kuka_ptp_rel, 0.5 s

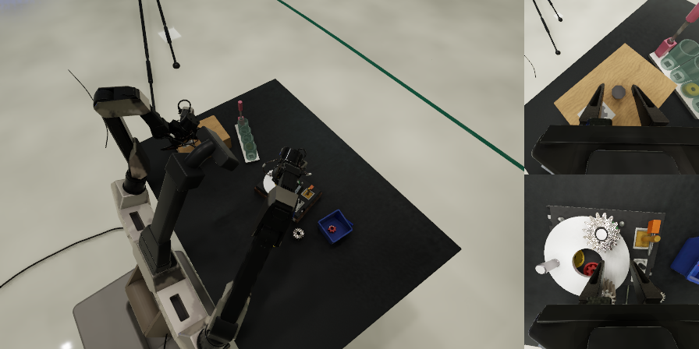R joints 39 119 -126 49 -27 11, 449 -67 83, 38 12 -92, 29 -96 0, 45. L joints -17 65 -19 -26 48 -36, 282 389 119, 61 55 -57, 67 -74 0, 51. Camera 47 -473 1038, 30 46 -84, 83 -56 -1

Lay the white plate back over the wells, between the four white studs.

R: PTP_REL {A1 0.04, A2 -0.03, A3 -0.03, A4 0.06, A5 -0.02, A6 0.01}
R: GRIP(0.0)
L: GRIP(51.5)
